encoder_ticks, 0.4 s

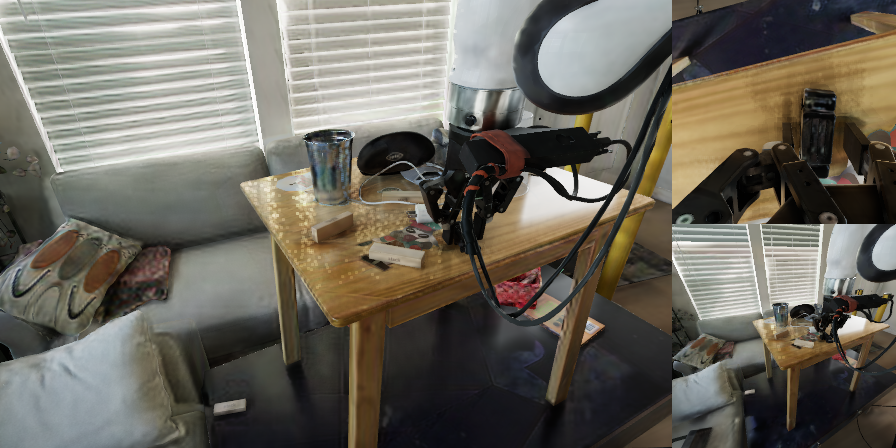R joints -6 -17 29 -143 4 132 48, 424 166 20, 8 -5 -99, 46 89 -1, 42. Camera 147 599 310, 71 -52 -48, -62 -78 -7
1975,1850,2380,420,2093,3544,2592,42

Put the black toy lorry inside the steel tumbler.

1975,1844,2379,418,2096,3543,2589,43
